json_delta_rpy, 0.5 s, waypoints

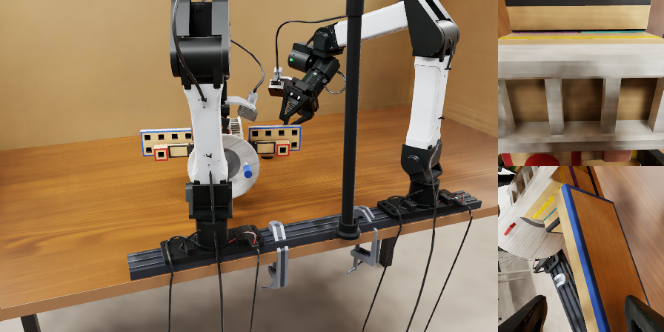R 215 4 188, -26 71 -66, 57 -43 -70, 50. L 215 183 163, -2 1 -100, -97 25 2, 63. Camera -722 420 517, 87 -30 -40, -33 -95 -1

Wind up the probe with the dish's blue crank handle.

{"right": {"position": {"x": -44.3, "y": 12.0, "z": -5.6}, "rotation": {"roll": -1.2, "pitch": 0.2, "yaw": -12.4}}, "left": {"position": {"x": 0.2, "y": 0.3, "z": 0.2}, "rotation": {"roll": 0.1, "pitch": -0.1, "yaw": 0.0}, "grip": 0.24}}
